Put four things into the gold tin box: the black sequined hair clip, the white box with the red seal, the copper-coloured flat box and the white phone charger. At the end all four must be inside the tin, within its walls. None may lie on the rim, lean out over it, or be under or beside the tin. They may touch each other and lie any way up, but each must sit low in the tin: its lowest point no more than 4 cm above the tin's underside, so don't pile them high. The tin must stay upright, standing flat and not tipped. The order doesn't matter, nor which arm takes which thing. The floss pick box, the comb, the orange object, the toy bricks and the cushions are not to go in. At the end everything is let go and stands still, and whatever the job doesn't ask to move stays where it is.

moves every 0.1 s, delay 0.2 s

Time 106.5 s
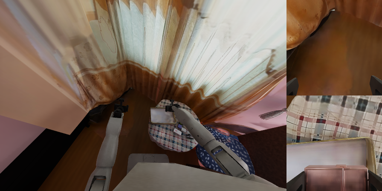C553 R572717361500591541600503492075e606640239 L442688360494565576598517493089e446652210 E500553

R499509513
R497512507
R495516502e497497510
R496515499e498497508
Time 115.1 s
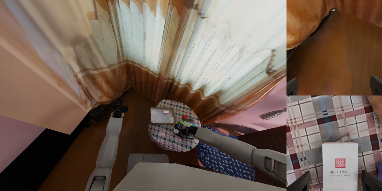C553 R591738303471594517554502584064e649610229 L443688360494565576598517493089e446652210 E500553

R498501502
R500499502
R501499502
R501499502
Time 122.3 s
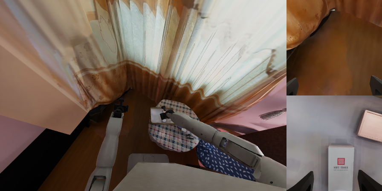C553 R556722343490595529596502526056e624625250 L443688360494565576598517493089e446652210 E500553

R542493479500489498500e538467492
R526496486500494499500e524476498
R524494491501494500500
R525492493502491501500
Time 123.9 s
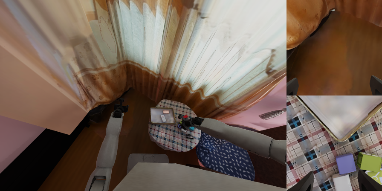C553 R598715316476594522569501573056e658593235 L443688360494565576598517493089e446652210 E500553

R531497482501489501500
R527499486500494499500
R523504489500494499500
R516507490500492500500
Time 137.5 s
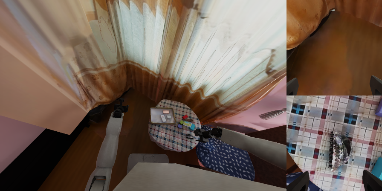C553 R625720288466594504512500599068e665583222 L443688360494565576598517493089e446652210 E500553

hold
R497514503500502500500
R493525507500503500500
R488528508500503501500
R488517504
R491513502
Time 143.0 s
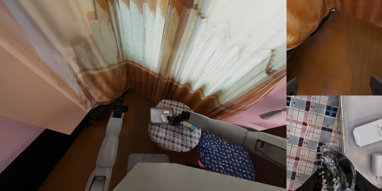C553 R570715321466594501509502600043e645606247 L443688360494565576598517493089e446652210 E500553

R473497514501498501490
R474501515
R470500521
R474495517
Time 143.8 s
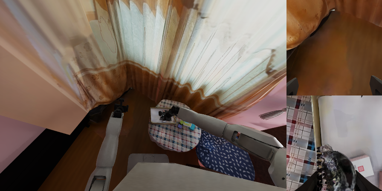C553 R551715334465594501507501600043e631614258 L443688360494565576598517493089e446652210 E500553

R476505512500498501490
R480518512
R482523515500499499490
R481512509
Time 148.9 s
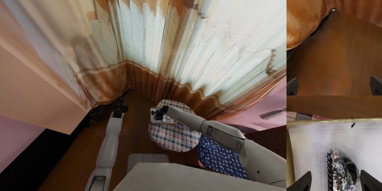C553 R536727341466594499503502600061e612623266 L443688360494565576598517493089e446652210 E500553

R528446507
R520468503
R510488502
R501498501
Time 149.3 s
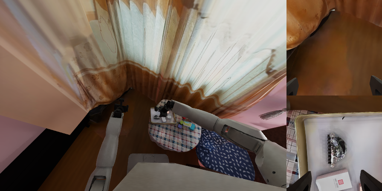C553 R543707343466594501504501600061e624615265 L443688360494565576598517493089e446652210 E500553

R498501498
hold
hold
hold
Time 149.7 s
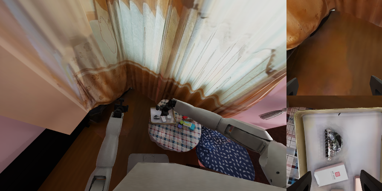C553 R545705344466594501504500600061e627613265 L443688360494565576598517493089e446652210 E500553

hold
hold
hold
hold
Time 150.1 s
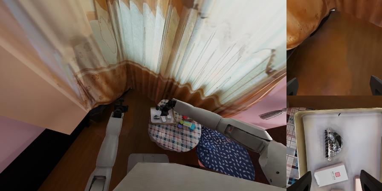C553 R545705344466594501504500600061e627613265 L443688360494565576598517493089e446652210 E500553

hold
hold
hold
hold
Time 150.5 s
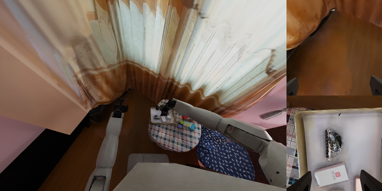C553 R545705344466594501504500600061e627613265 L443688360494565576598517493089e446652210 E500553

hold
hold
hold
hold
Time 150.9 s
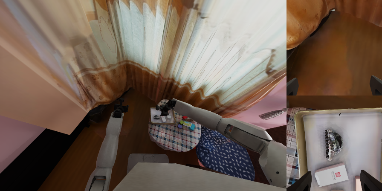C553 R545705344466594501504500600061e627613265 L443688360494565576598517493089e446652210 E500553

done
